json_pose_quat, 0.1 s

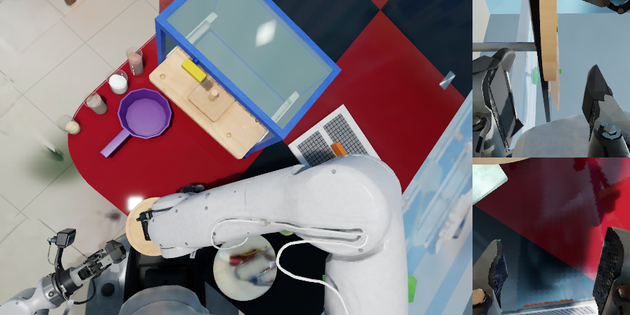R 260 -73 50, 10 -23 -97, 97 25 4, 61. L 140 124 8, 50 -87 -1, 0 -1 100, 42. Camera 297 3 846, 10 -22 -97, -2 -97 22
{"right": {"position": [0.260, -0.073, 0.050], "rotation": [0.113, 0.610, 0.782, -0.060], "gripper": 0.061}, "left": {"position": [0.140, 0.124, 0.008], "rotation": [0.681, 0.685, 0.183, 0.182], "gripper": 0.042}}

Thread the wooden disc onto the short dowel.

{"right": {"position": [0.244, -0.131, 0.057], "rotation": [0.086, 0.749, 0.655, -0.046], "gripper": 0.060}, "left": {"position": [0.150, 0.106, 0.007], "rotation": [0.682, 0.684, 0.183, 0.182]}}
